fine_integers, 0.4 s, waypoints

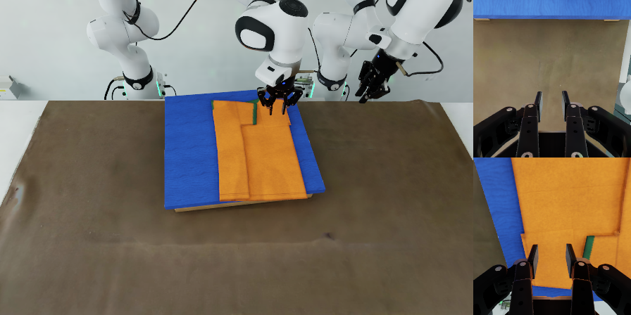R 352 120 166, 1 2 -100, 0 -100 -2, 38. L 341 382 217, 3 -20 -98, -99 -12 0, 29. Camera 1036 -40 884, -57 3 -82, 2 100 2
35202,12040,16639,-31188,-28,-228,3761,34131,38155,21722,22437,-19984,2273,2853

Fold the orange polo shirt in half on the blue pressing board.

37726,16104,15285,-31360,-1251,112,4349,35918,44243,22202,22563,-20131,1743,2819
